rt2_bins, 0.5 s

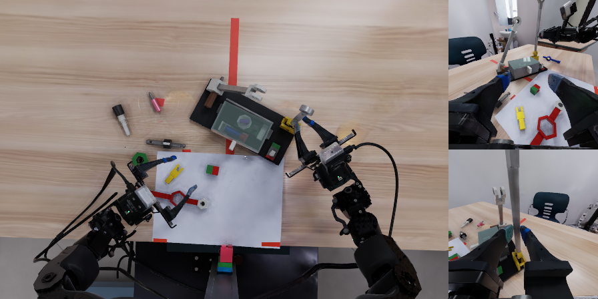R 363 -131 151, 82 58 1, 58 -82 -1, 13. L 245 107 110, 61 -79 -1, -79 -61 -2, 69. Camera 222 20 1209, 7 0 -100, 4 -100 0

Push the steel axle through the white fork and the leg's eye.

0 128 128 120 128 128 130 255 128 128 128 128 128 128 64
